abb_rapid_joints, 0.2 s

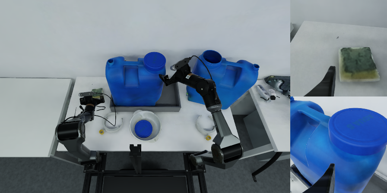R joints 16 79 -90 27 46 -32, 373 -111 399, 70 55 -45, 62 -78 0, 99. L joints 8 94 -31 3 -30 -4, 402 354 98, 88 12 -46, 13 -99 0, 99. Camera -129 21 996, 51 -2 -86, 0 -100 2
T_ROB_R: MoveAbsJ [15.7,79.3,-90.4,27.2,45.8,-32.1], vmax, fine, tool0;
T_ROB_R: g_MoveTo 98.8;
T_ROB_L: MoveAbsJ [8.1,93.6,-30.6,3.4,-30.4,-4.1], vmax, fine, tool0;
T_ROB_L: g_MoveTo 99.2;

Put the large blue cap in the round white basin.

T_ROB_R: MoveAbsJ [16.4,80.1,-90.9,26.7,45.1,-31.5], vmax, fine, tool0;
T_ROB_R: g_MoveTo 99.8;
T_ROB_L: g_MoveTo 99.8;
